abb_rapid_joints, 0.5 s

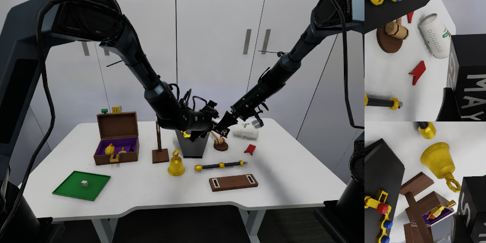R joints 2 119 -64 59 55 79, 342 -134 192, -3 70 -71, -87 34 37, 30. L joints -55 125 -60 -21 -36 -63, 344 -101 210, 66 -60 -45, 18 -45 87, 49. Camera -175 34 505, 87 -5 -48, -6 -100 0
T_ROB_R: MoveAbsJ [1.6,118.9,-63.7,58.8,55.4,79.1], vmax, fine, tool0;
T_ROB_R: g_MoveTo 29.9;
T_ROB_L: MoveAbsJ [-55.1,124.8,-60.0,-20.9,-36.4,-63.5], vmax, fine, tool0;
T_ROB_L: g_MoveTo 49.1;

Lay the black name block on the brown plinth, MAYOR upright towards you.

T_ROB_R: MoveAbsJ [2.5,119.1,-58.1,59.5,47.5,67.8], vmax, fine, tool0;
T_ROB_R: g_MoveTo 0.0;
T_ROB_L: MoveAbsJ [-50.6,114.2,-48.9,-20.0,-34.4,-59.3], vmax, fine, tool0;
T_ROB_L: g_MoveTo 49.5;
